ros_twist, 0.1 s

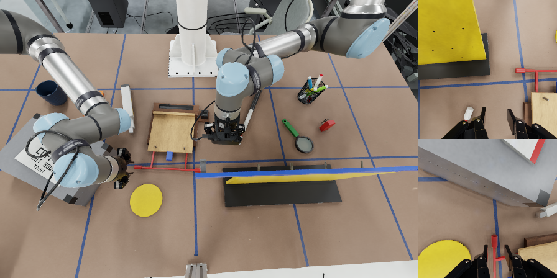R 631 -248 81, -29 6 -95, -95 8 30, 36. L 553 101 139, 8 1 -100, -11 -99 -2, 45. Camera 849 3 804, -41 7 -91, 6 100 5

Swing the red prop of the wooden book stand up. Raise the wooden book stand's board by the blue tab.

right_twist: {linear: {x: 0.001, y: -0.004, z: 0.003}, angular: {x: 0.00, y: 0.00, z: 0.00}}
right_gripper: {position: 0.036}
left_twist: {linear: {x: 0.031, y: -0.269, z: -0.064}, angular: {x: -0.02, y: 0.03, z: 0.07}}
left_gripper: {position: 0.045}
